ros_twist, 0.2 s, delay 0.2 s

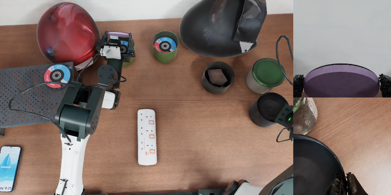R 268 -481 96, 49 -31 -82, -54 -84 0, 4. L 580 100 150, 97 -16 20, -17 -99 2, 89. Camera 42 10 909, 36 0 -93, -4 -100 -1

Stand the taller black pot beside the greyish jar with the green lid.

right_twist: {linear: {x: 0.002, y: 0.000, z: 0.000}, angular: {x: 0.00, y: 0.00, z: 0.00}}
right_gripper: {position: 0.000}
left_twist: {linear: {x: -0.001, y: 0.000, z: 0.004}, angular: {x: 0.01, y: -0.01, z: 0.01}}
left_gripper: {position: 0.072}
